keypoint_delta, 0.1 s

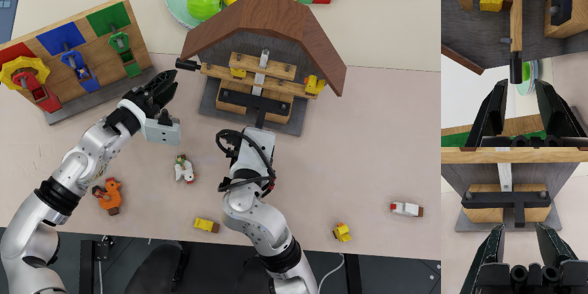R 67 733 204, 21 46 86, 97 0 -23, 34. L -85 693 290, 62 25 74, -7 96 -26, 31. Camera 820, 0 97 24, 100 0 0

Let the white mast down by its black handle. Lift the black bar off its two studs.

R500500500505500499496500501 L499496503499501501499492503
